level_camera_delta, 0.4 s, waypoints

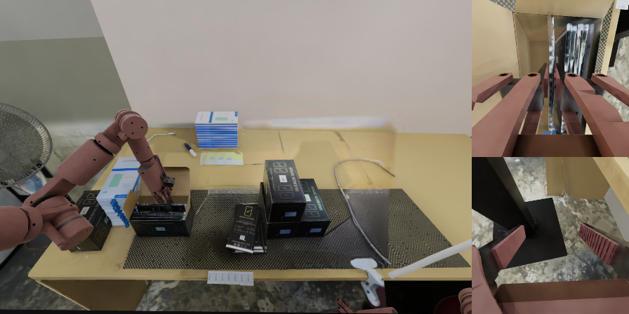R 226 713 105, -65 75 11, 18 1 98, 80. L -236 595 430, 17 98 -13, -1 -13 -99, 7. Base. Camera 688, -1 65 76, 100 1 0

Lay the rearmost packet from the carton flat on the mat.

R500500500500500500501 L501496501500500500493 B500500500
